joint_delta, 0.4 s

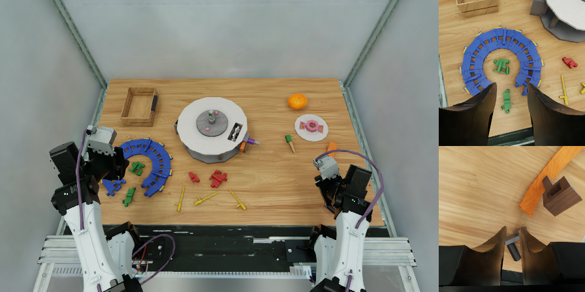R joints -25 37 25 -40 -20 -43, 186 -349 72, 64 6 -76, 36 -90 23, 19. L joints 27 41 50 -48 33 25, 224 328 216, 82 -19 -54, -23 -97 -1, 43. Camera -142 -3 941, 50 2 -86, 2 -100 -2

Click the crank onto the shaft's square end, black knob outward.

R338651586364378179540 L500500500500500500501
